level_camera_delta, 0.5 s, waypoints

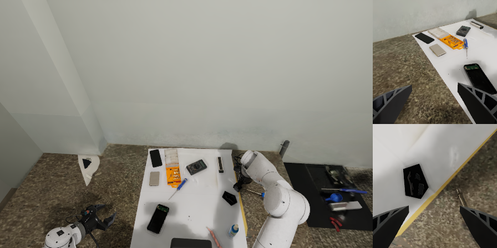R 346 1050 528, 0 100 0, 74 0 67, 79. L -362 978 361, 38 59 71, 88 1 -48, 80. Camera 1179, 1 71 70, 100 -2 0

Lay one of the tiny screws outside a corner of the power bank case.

R506495500501501500501 L501498503
